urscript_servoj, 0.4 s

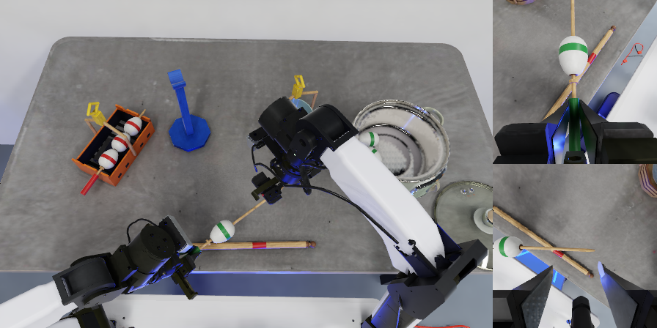R joints 39 102 110 -89 -4 2, 268 -79 211, 5 14 -99, 60 -80 -8, 57. L joints -57 50 39 -39 -4 -2, 151 96 132, 37 -50 -78, -80 -60 0, 12. Camera -6 -1 852, 45 -1 -89, 1 -100 2
servoj([0.6871, 1.7717, 1.9136, -1.5516, -0.0675, 0.0397]) # right
rq_move(88) # right
servoj([-0.9975, 0.8743, 0.6856, -0.6856, -0.0613, -0.0339]) # left
rq_move(219) # left

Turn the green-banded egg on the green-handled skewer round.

servoj([0.7652, 1.7369, 1.8623, -1.4926, -0.0596, 0.4501]) # right
rq_move(87) # right
rq_move(255) # left
